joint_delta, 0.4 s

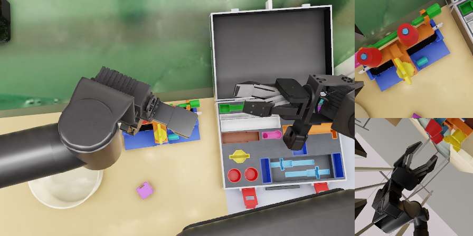R joints 13 -49 20 -107 107 -16 -56, 299 -113 257, 19 97 18, -71 1 71, 54. L joints -66 44 -99 -128 -20 52 -76, 327 108 176, 0 0 -100, -82 57 0, 53. Camera 190 50 904, 15 -3 -99, -22 -98 0

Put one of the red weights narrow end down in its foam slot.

R501499500499500500501499 L504478492534499494502499
